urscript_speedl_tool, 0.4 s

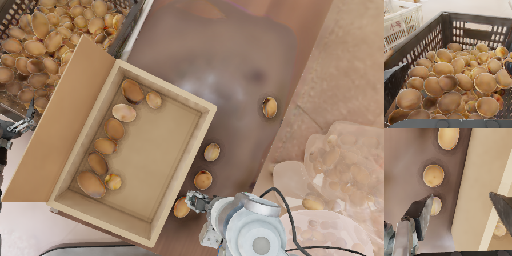R 122 798 -152, -15 99 5, -96 -16 22, 67. L -362 898 106, 16 27 95, 99 0 -17, 101. Camera 1000, 12 99 2, 99 -12 0

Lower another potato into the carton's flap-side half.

speedl(in_tool([0.074, -0.037, 0.082, -0.10, 0.08, 0.25]), a=5) # right
rq_move(74) # right
speedl(in_tool([0.000, 0.000, 0.000, 0.00, 0.00, 0.00]), a=5) # left
rq_move(0) # left
